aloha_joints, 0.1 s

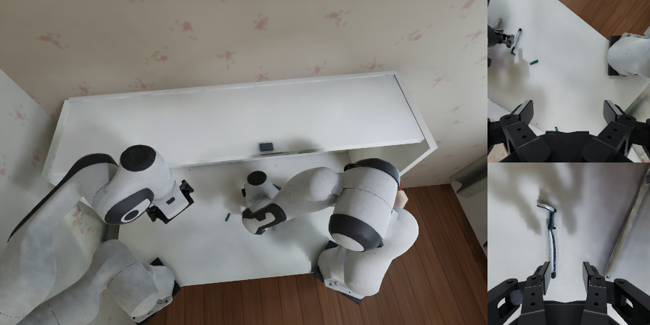R joints 15 6 -14 -155 19 153 -20, 217 -71 61, -17 -2 -98, 19 -98 -1, 38. L joints 1 -58 4 -146 4 88 51, 176 205 434, 0 1 -100, -58 81 1, 85. Camera -116 -1 1247, 47 -2 -88, -9 -100 -2
[0.025, -1.013, 0.066, -2.543, 0.067, 1.528, 0.883, 1.00, 0.258, 0.106, -0.251, -2.701, 0.326, 2.662, -0.342, 0.45]

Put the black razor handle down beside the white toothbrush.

[0.025, -1.013, 0.066, -2.543, 0.067, 1.528, 0.883, 1.00, 0.256, 0.153, -0.245, -2.630, 0.350, 2.594, -0.353, 0.45]
